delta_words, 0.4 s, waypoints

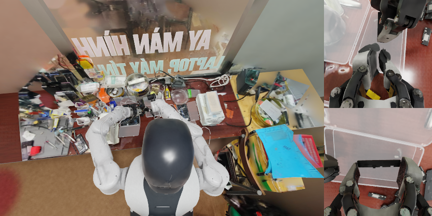R -43 1199 531, -10 94 32, 94 -1 33, 70. L -116 1191 513, 83 47 29, 33 0 -94, 0. Camera 1237, 1 91 41, 100 -1 0

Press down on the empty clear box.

R left 1 down 16 near 2 tipaway 0 close 11 L right 1 down 2
